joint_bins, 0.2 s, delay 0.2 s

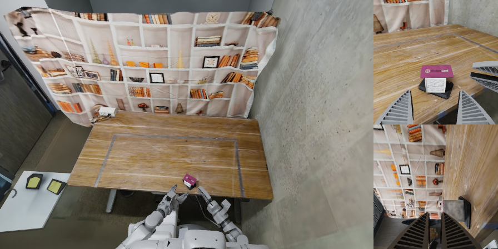R joints -84 -2 5 -101 75 -38 30, 415 -35 81, 80 60 0, 0 0 -100, 20. L joints 93 48 7 -141 -32 25 10, 401 91 87, 75 -44 -50, -51 -86 0, 83. Camera -69 68 1366, 63 0 -78, 3 -100 2

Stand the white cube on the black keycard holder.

128 128 128 128 127 129 128 47 128 128 128 128 128 128 128 181
